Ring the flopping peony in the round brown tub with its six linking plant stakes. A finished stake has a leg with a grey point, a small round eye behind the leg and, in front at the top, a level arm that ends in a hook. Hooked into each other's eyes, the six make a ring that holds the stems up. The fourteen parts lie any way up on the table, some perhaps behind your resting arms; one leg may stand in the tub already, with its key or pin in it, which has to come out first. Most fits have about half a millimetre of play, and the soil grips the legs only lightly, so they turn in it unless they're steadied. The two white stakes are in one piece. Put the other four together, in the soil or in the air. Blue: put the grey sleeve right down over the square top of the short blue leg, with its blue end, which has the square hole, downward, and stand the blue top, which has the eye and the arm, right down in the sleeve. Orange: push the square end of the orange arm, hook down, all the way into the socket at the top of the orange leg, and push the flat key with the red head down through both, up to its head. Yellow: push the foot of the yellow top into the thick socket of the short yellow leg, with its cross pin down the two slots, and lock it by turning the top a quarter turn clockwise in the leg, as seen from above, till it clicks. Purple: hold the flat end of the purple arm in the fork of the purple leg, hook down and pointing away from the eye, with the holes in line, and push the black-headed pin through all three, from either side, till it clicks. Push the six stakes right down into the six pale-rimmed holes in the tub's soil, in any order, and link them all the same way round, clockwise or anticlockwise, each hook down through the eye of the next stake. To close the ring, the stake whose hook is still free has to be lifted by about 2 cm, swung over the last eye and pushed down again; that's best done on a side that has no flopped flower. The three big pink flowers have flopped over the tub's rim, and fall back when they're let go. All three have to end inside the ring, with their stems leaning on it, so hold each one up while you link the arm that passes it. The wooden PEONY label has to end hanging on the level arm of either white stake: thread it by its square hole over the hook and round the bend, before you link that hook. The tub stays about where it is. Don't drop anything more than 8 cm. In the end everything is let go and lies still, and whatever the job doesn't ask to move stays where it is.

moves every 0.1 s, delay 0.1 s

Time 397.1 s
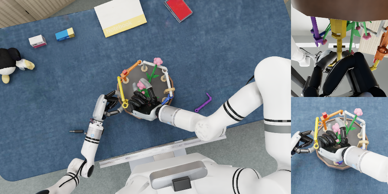C585 R494692279484508598450585485047e572617272 L479720266594473521478499597010e424671181

hold
L501502500
L501502500
L501502500
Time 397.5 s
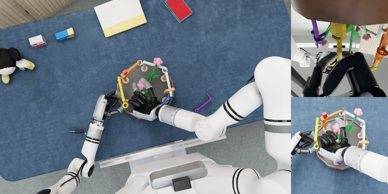C585 R494692279484508598450585485047e572617272 L479721266594473521478499597010e425672182

L500502500
hold
L501502500
L501502500
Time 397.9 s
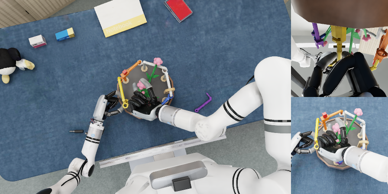C585 R494692279484508598450585485047e572617272 L479722266594473521478499597010e426673182

L501504500
L501506500
L501505500
L501503500
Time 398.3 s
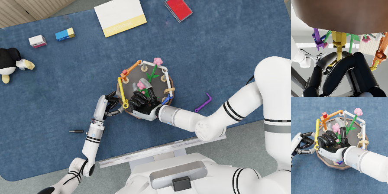C585 R494692279484508598450585485047e572617272 L479724266594473521478499597010e427674182

hold
L501502500
hold
L501502500
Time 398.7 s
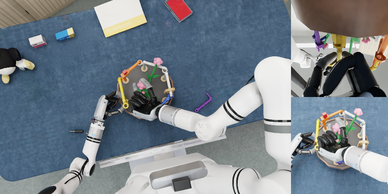C585 R494692279484508598450585485047e572617272 L479725266594473521478499597010e428674183

L500502500
L501502500
L501502500
L501504500
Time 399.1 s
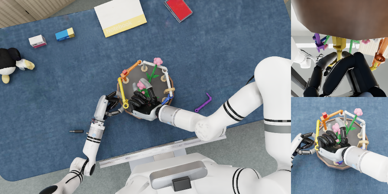C585 R494692279484508598450585485047e572617272 L479726266594473521478499597010e429675183

L500505500
L501504501
L501504500
L500500500
